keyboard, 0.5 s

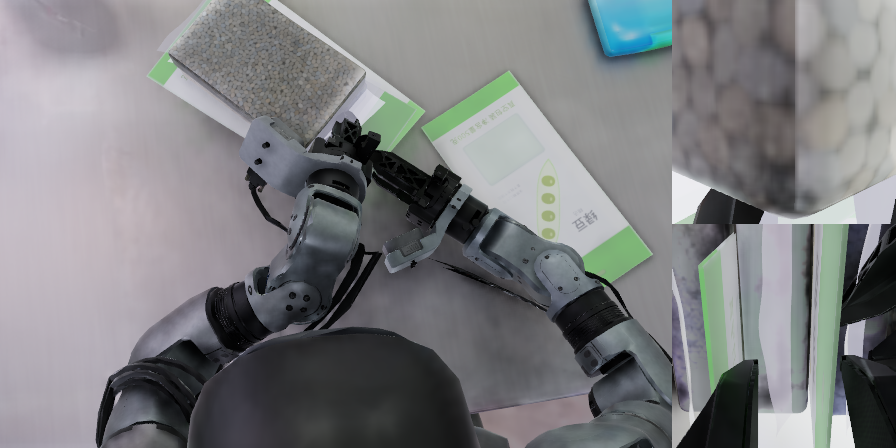R 41 626 201, -82 4 57, -2 -100 4, 25. L 8 595 228, 11 59 80, 42 -76 50, 20. Camera 687, 0 98 20, 100 0 0

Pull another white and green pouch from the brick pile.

L> x1
